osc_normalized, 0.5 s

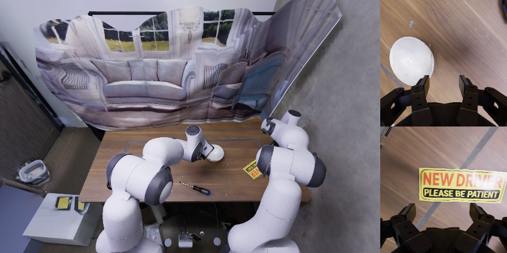R 583 -549 153, 0 1 -100, -59 81 1, 85. L 531 -66 161, 18 -21 -96, -68 68 -27, 47. Camera -112 29 1153, 67 -1 -74, -2 -100 0

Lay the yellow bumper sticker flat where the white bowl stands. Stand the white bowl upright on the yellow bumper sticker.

[0.000, -0.002, 0.001, -0.001, -0.007, 0.006, -1.00, 0.051, -0.078, -0.043, -0.008, -0.022, -0.042, -0.11]
